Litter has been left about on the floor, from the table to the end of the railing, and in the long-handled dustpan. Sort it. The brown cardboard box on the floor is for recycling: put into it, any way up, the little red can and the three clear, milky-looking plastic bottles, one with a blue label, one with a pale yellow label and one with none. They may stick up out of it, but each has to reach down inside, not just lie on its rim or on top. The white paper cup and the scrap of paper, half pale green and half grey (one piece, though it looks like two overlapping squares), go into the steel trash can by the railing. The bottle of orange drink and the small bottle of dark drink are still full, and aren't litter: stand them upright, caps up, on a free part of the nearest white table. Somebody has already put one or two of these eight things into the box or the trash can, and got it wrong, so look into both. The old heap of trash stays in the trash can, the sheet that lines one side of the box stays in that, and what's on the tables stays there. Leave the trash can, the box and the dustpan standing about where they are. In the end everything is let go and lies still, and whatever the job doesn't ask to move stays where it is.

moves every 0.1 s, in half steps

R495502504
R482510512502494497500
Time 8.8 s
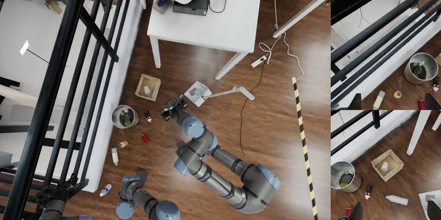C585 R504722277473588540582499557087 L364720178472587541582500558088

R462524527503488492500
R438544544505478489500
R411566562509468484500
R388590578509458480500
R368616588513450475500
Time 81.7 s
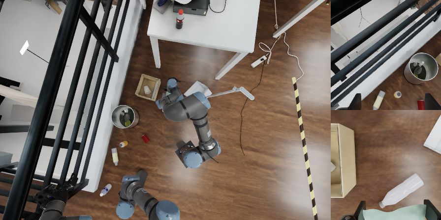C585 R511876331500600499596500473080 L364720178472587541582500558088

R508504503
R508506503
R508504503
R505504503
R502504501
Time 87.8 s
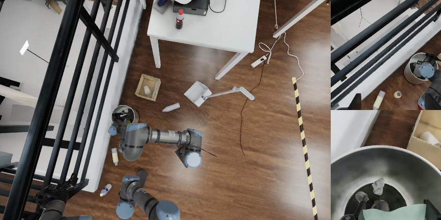C585 R394892278506586551599488509080 L364720178472587541582500558088

R500542500
R500546500
R500540500
R500542500
R500542500
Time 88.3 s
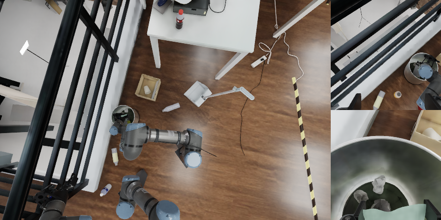C585 R394898278506586551599488509080 L364720178472587541582500558088

R500544500
R500542500
R498540499
R498538499
R498536499
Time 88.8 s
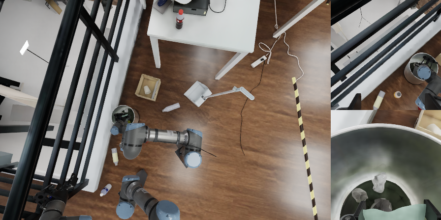C585 R394904278506586551599488509079 L364720178472587541582500558088

R500534500
R500532500
R500524500
R500522500
R500520500
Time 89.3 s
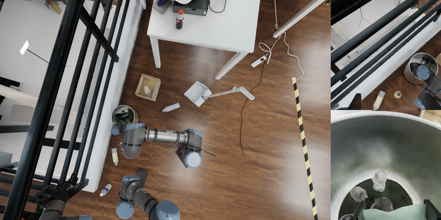C585 R394909278506586551599488509079 L364720178472587541582500558088

R500520500
R500520500
R500518500
R498518499
R498516499
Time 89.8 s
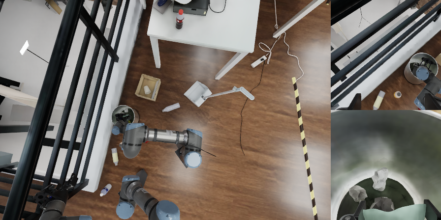C585 R394911278506586551599488509079 L364720178472587541582500558088

R498514499
R500512500
R500510500
R500510500
R500510500
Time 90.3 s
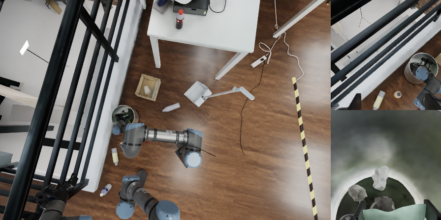C585 R394913278506586551599488509079 L364720178472587541582500558088

R500508500
R500508500
R500506500
R500506500
R500508500
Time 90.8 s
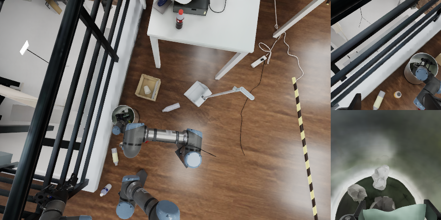C585 R394914278506586551599488509079 L364720178472587541582500558088

R500508500
R500508500
R500508500
R500508500
R500506500
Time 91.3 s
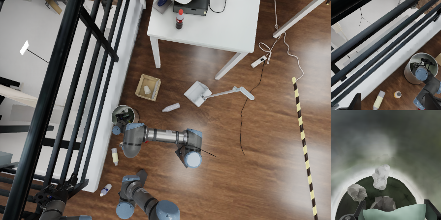C585 R393915278506586551599488509079 L364720178472587541582500558088

R500504500
hold
hold
hold
R500502500500500500514
R502504501501500498508
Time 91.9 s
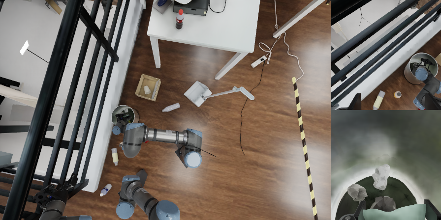C585 R393916278506586551599488509080 L364720178472587541582500558088

R502476501501500498508
R503448499501500498508
R501406498500500500506
R498370499
R501348503497498501500
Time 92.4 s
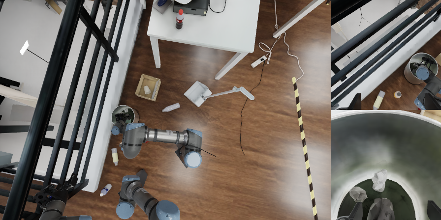C585 R394907278506586551599487509087 L364720178472587541582500558088

R504336508
R514332519491496499500
R522332532487494498500
R537344552480490498500
R547356569472486498500
